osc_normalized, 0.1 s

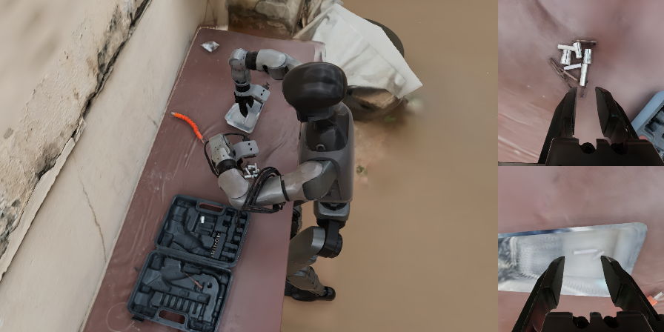R 254 -282 49, -16 5 -99, 22 98 1, 45. L 226 -13 58, -32 -16 -93, -45 90 0, 23. Camera 73 674 1119, 10 -55 -83, -98 -19 1

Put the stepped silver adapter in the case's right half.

[0.002, -0.005, 0.024, -0.004, 0.002, -0.001, -0.09, -0.008, 0.001, -0.009, 0.001, 0.005, -0.017, 0.47]
